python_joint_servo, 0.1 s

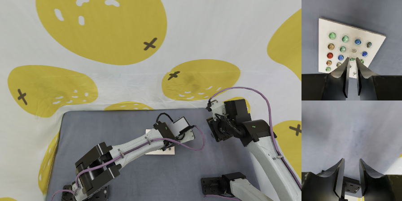R joints 7 67 52 -56 -5 -16, 216 -279 129, 32 12 -94, 40 -92 2, 30. L joints -61 119 87 -44 3 15, 199 -55 40, 7 -25 -97, -98 -22 -1, 12. Camera 66 26 851, 41 -3 -91, -5 -100 1
right.servo_j([0.123, 1.174, 0.915, -0.974, -0.079, -0.271])
right.gripper.move(0.030)
left.servo_j([-1.073, 2.074, 1.526, -0.768, 0.058, 0.270])
left.gripper.move(0.012)

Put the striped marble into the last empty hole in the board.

right.servo_j([0.121, 1.168, 0.915, -0.979, -0.088, -0.271])
left.servo_j([-1.078, 2.082, 1.546, -0.751, 0.079, 0.286])
left.gripper.move(0.000)
